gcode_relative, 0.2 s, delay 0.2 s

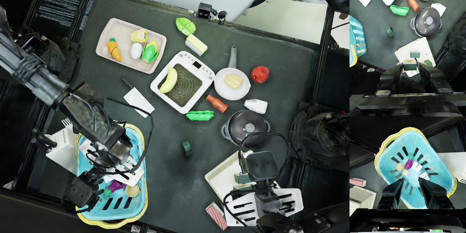R 263 -112 150, 42 -11 -90, -32 -95 -4, 40. L 216 209 199, -19 -10 -98, -45 89 -1, 36. Camera 163 30 750, -13 -4 -99, -26 96 -1

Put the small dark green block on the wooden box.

T1 G91 G1 X4.5 Y-0.8 Z-1.3 A-0.3 B-0.6 C-0.3 S39.1
T2 G91 G1 X2.8 Y1.4 Z-2.2 A0.0 B0.0 C0.0 S23.6
